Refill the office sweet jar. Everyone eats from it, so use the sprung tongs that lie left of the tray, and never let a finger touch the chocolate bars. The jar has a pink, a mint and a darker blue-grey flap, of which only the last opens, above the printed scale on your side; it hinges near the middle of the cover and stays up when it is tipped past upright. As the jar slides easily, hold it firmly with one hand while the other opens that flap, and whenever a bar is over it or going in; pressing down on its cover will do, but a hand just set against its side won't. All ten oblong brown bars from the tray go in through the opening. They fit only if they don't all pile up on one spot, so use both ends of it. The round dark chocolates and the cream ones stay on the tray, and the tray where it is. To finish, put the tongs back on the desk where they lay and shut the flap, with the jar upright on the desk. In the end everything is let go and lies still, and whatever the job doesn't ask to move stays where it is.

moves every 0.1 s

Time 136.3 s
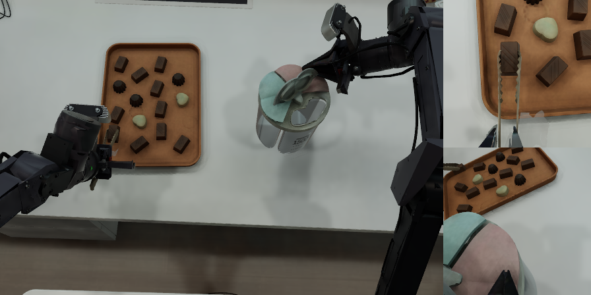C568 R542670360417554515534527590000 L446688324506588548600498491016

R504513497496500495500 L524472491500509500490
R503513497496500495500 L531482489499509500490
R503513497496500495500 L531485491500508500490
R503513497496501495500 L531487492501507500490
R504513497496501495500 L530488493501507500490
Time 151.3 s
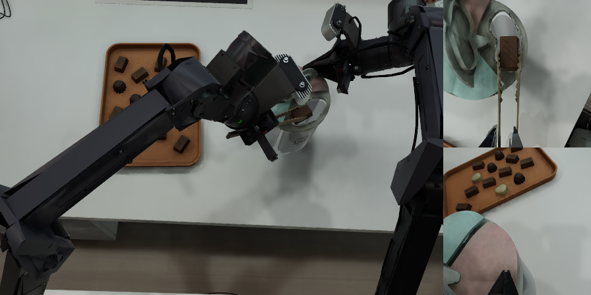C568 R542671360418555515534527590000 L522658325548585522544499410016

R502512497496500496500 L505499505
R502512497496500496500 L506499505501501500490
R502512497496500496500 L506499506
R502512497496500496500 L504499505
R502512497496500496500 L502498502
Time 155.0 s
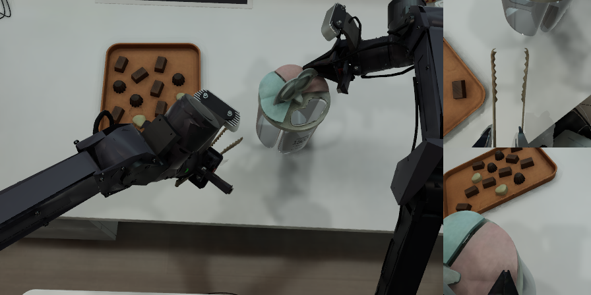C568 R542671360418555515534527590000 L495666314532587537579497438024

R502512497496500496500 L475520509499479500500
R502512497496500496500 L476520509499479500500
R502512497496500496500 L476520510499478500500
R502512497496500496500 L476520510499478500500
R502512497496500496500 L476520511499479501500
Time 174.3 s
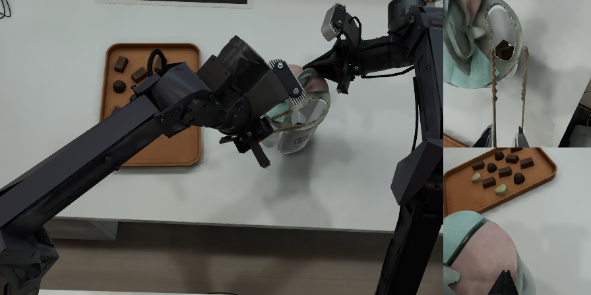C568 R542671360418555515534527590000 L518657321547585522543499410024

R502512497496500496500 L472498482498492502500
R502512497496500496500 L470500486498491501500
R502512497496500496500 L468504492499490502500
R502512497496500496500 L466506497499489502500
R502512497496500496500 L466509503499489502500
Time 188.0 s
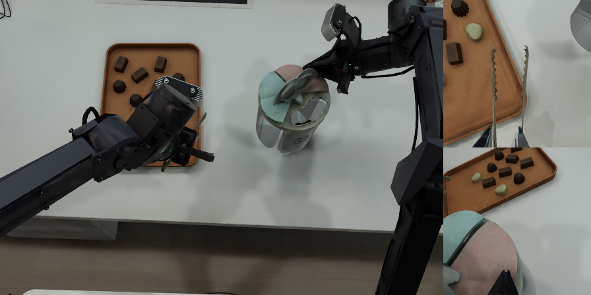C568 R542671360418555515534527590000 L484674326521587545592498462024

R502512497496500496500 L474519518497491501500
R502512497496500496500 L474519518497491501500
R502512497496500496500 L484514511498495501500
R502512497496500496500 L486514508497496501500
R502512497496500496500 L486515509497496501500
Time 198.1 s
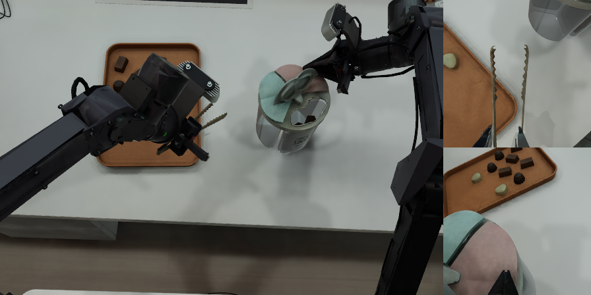C568 R542671360418555515534527590000 L488668328533588534574498433024

R502512497496500496500 L476515523500488501500
R502512497496500496500 L475516523500488501500
R502512497496500496500 L475517523499488501500
R502512497496500496500 L475518523499488502500
R502512497496500496500 L476518523499488502500
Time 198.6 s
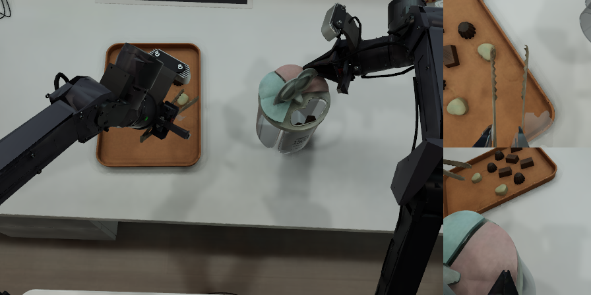C568 R542671360418555515534527590000 L478674338527588538584498445024

R502512497496500496500 L475518523499488502500
R502512497496500496500 L475519523499488501500
R502512497496500496500 L477518521499489501500
R502512497496500496500 L480516518499491502500
R502512497496500496500 L484513514499492502500
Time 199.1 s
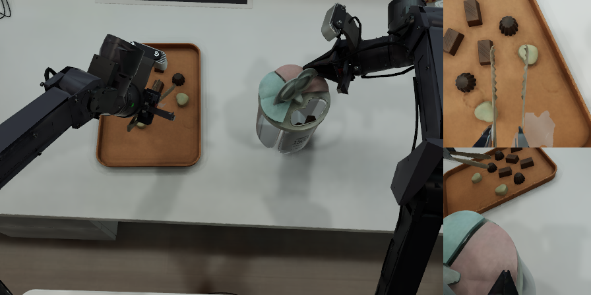C568 R542671360418555515534527590000 L467682348520589540592498460024

R502512497496500496500 L490509509500495501500
R502512497496500496500 L491508507500496501500
R502512497496500496500 L491509506500496501500
R502512497496500496500 L490511504499496502500
R502512497496500496500 L491510504499497502500
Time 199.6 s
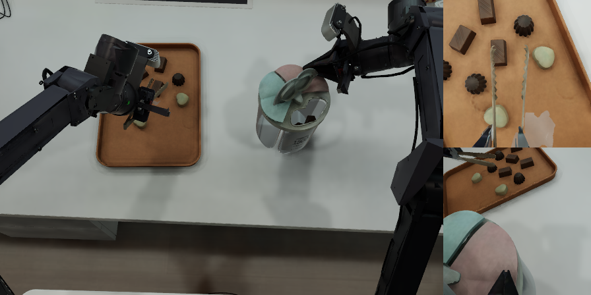C568 R542671360418555515534527590000 L464685351518589541593498464024

R502512497496500496500 L492509504500497501500
R502512497496500496500 L492510503500497501500
R502512497496500496500 L492509503500497501500
R502512497496500496500 L494507504
R502512497496500496500 L495506503
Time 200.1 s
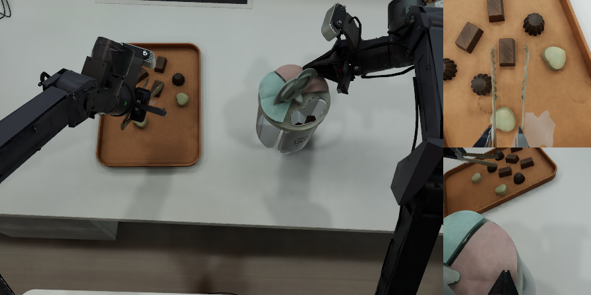C568 R542671360418555515534527590000 L462688352517589542594498466024

R502512497496500496500 L496505501
R502512497496500496500 L497504500
R502512497496500496500 L498503500
R502512497496500496500 L498503501
R502512497496500496500 L497503501
R502512497496500496500 L497502501
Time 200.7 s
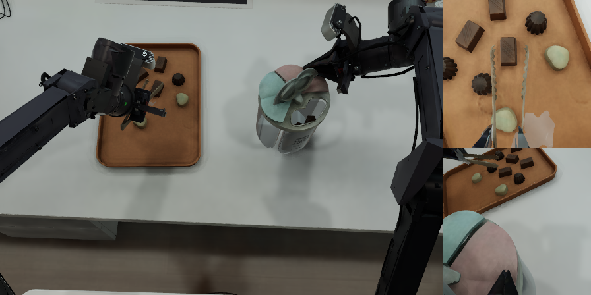C568 R542671360418555515534527590000 L461689352516589542594498467024

R502512497496500496500
R502512497496500496500
R502512497496500496500
R502512497496500496500
R502512497496500496500
R502512497496500496500
R502512497496500496500 L501508504499500501500
R502512497496500496500 L502516508
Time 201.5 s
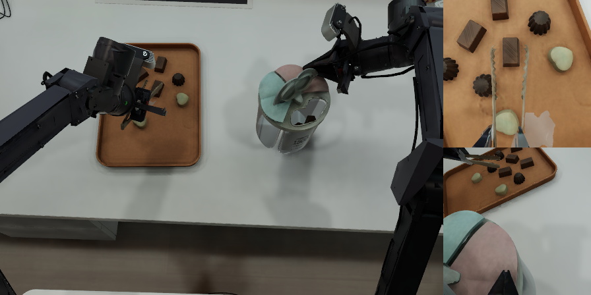C568 R542671360418555515534527590000 L461689353515590542595499467024

R502512497496500496500 L501519507
R502512497496500496500 L501516505
R502512497496500496500 L501508503500501499490
R502512497496500496500 L501504501
R502512497496500496500 L501500500500501499488
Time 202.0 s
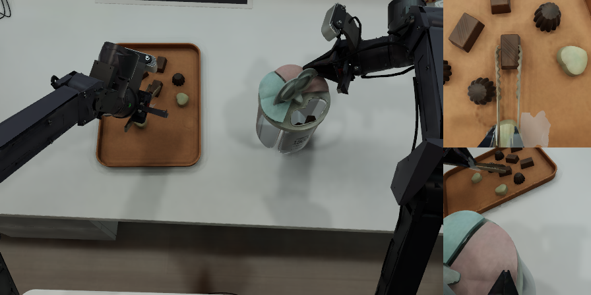C568 R542671360418555515534527590000 L461696354514590540595499468017

R502512497496500496500 L502499500500501500491
R502512497496500496500 L502484499501503499493
R502512497496500496500 L501469498501504499493
R502512497496500496500 L509463490501507499494
R502512497496500496500 L517464483501509499490
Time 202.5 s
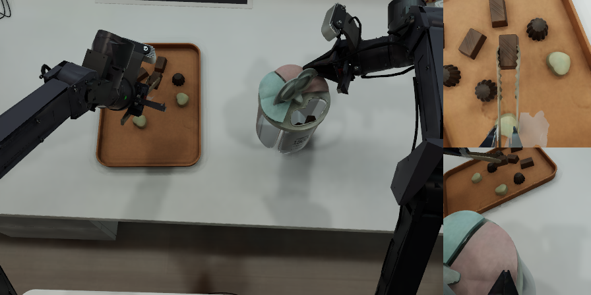C568 R542671360418555515534527590000 L462686353517590541593499464016

R502512497496500496500 L523475476500511499490
R502512497496500496500 L524481475500511499490
R502512497496500496500 L524483476501511499490
R502512497496500496500 L524484476501511499490
R502512497496500496500 L524484476501511499490
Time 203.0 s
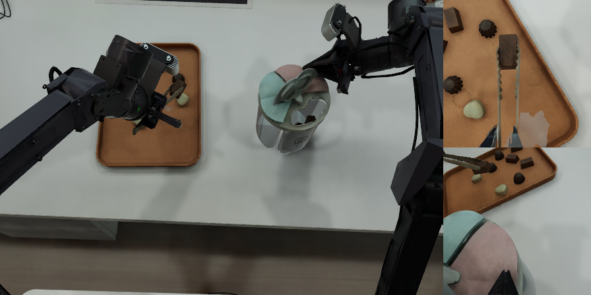C568 R542671360418555515534527590000 L473677343524589539586499449016

R502512497496500496500 L524484477500510499490
R502512497496500496500 L524483477501510499490
R502512497496500496500 L525482478501510498490
R502512497496500496500 L524481478501511498490
R502512497496500496500 L524482478501511499490
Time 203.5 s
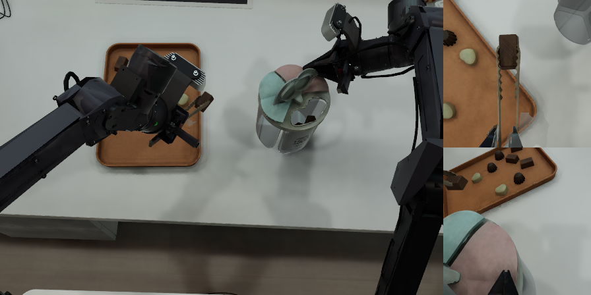C568 R542671360418555515534527590000 L485670332531588535577498436016

R502512497496500496500 L524482477501511499490
R502512497496500496500 L525482477501510499490
R502512497496500496500 L524482478501510499490
R502512497496500496500 L524482478501510499490
R502512497496500496500 L524484479501510499490
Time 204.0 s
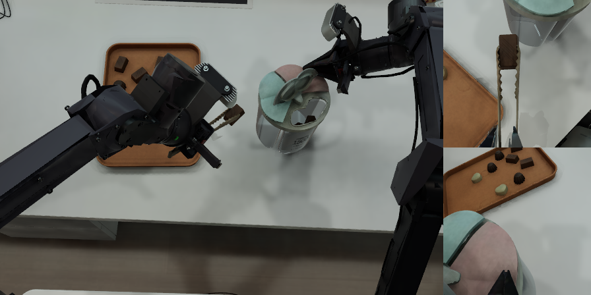C568 R542671360418555515534527590000 L496661322538587532566499425016

R502512497496500496500 L525486479501511499490
R502512497496500496500 L528488484501511499490
R502512497496500496500 L531489489501511499490
R502512497496500496500 L532493497500511499490
R502512497496500496500 L532497503500511500490
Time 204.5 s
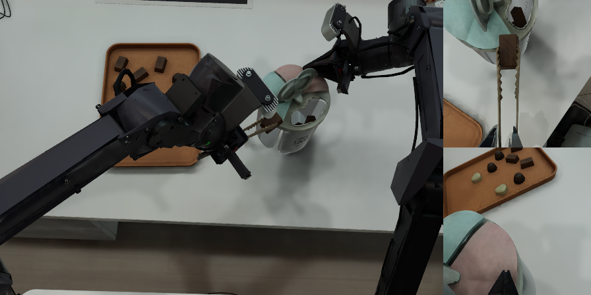C568 R542671360418555515534527590000 L510656319544586527554499416016

R502512497496500496500 L528501509500509500490
R502512497496500496500 L522503509500508500490
R502512497496500496500 L517503508500506500490
R502512497496500496500 L510501504500504500490
R502512497496500496500 L508501503500503499490
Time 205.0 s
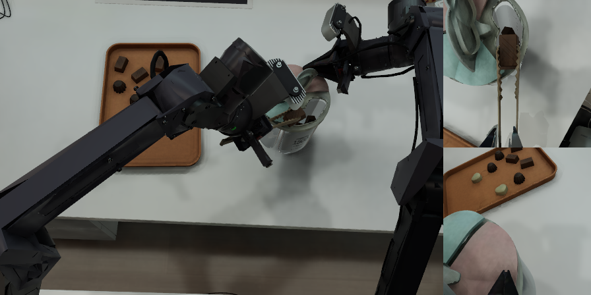C568 R542671360418555515534527590000 L519658323545586524547500412016

R502512497496500496500 L508500504500503499490
R502512497496500496500 L509501505500503499490
R502512497496500496500 L508501503499503499490
R502512497496500496500 L507501502499503499490
R502512497496500496500 L507501503500503500490
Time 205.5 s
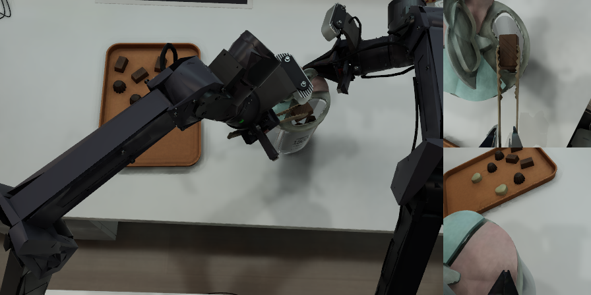C568 R542671360418555515534527590000 L522658326547585523544500410016

R502512497496500496500 L507501503
R502512497496500496500 L505501501
R502512497496500496500 L502500499
R502512497496500496500 L501499499
R502512497496500496500 L502499499
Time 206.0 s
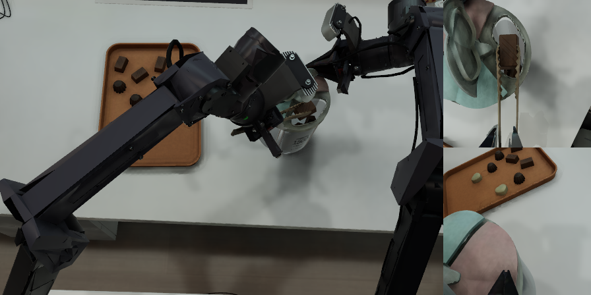C568 R542671360418555515534527590000 L524659327546585523544501410016

R502512497496500496500 L502499498
R502512497496500496500 L501500498
R502512497496500496500
R502512497496500496500
R502512497496500496500
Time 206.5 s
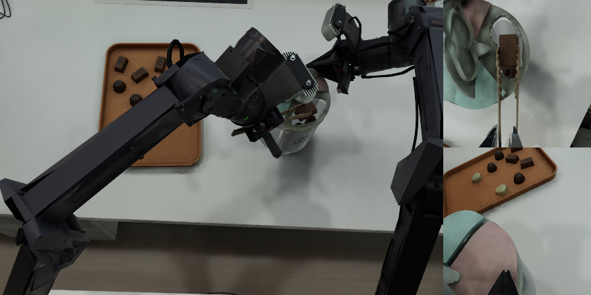C568 R542671360418555515534527590000 L524659327547586522543500410016

R502512497496500496500
R502512497496500496500
R502512497496500496500
R502512497496500496500
R502512497496500496500
R502512497496500496500 L501502500
R502512497496500496500 L501506499
R502512497496500496500 L501507499
R502512497496500496500 L501505500
R502512497496500496500 L501501501500500499514
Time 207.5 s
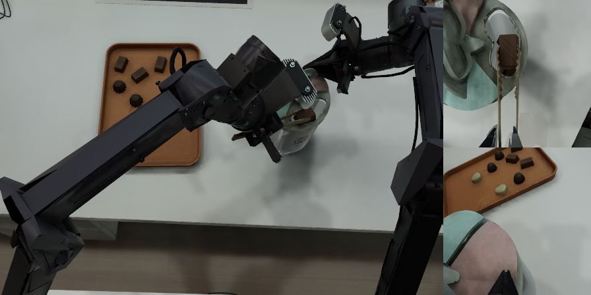C568 R542671360418555515534527590000 L524662326546586522542500409018

R502512497496500496500 L500499501500500499506
R502512497496500496500 L500498501
R502512497496500496500 L499499501500500499495
R502512497496500496500 L490490495
R502512497496500496500 L481482489
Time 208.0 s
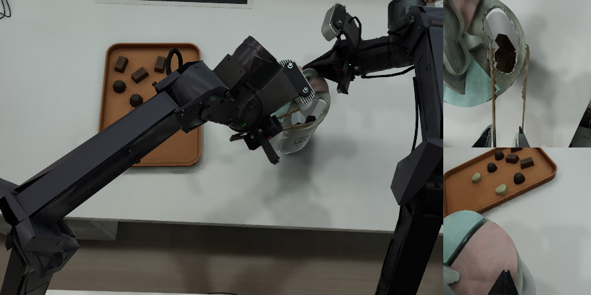C568 R542671360418555515534527590000 L522661325547585521542499409025

R502512497496500496500 L475482484501499500500
R502512497496500496500 L472490482500498501506
R502512497496500496500 L469499487499497502500
R502512497496500496500 L467502492500496502500
R502512497496500496500 L466505500500495501500
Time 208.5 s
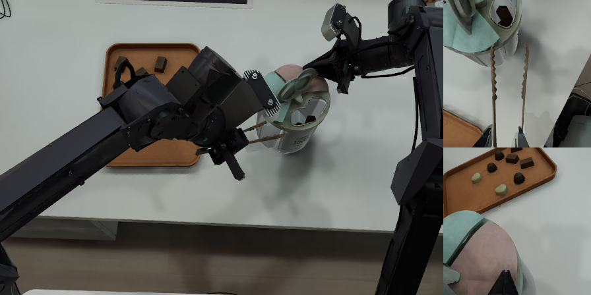C568 R542671360418555515534527590000 L508657317546586521544499410024

R502512497496500496500 L467507507501495501500
R502512497496500496500 L470509514500496501500
R502512497496500496500 L472510518500497501500
R502512497496500496500 L473512520
R502512497496500496500 L474512521500498501500
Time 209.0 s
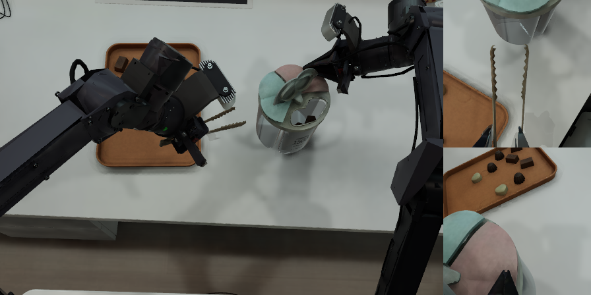C568 R542671360418555515534527590000 L494661324543587524550499413024

R502512497496500496500 L475512521500498501500
R502512497496500496500 L476512520500498501500
R502512497496500496500 L475513520499498501500
R502512497496500496500 L475513521499498501500
R502512497496500496500 L475515521499498502500
